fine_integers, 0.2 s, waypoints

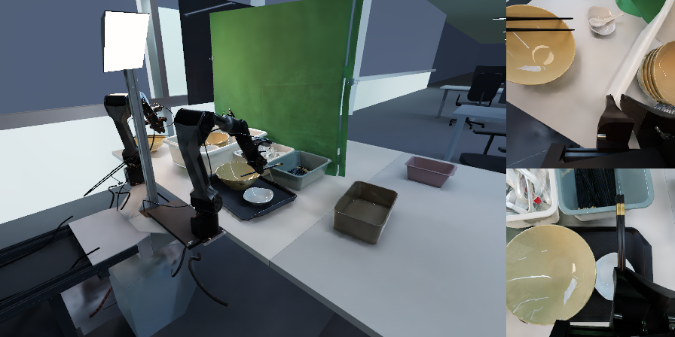R 303 -262 138, 43 -11 -89, -12 -99 6, 10. L 233 462 189, 49 11 -87, 56 -80 22, 16. Camera -410 -908 572, 66 63 -40, 70 -72 1
30321,-26209,13841,29735,-1568,6911,988,23259,46157,18905,28141,9780,7966,1550

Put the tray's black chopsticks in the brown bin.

31584,-29758,13457,29660,-1104,6815,0,23103,42711,19298,29410,6411,7969,1474
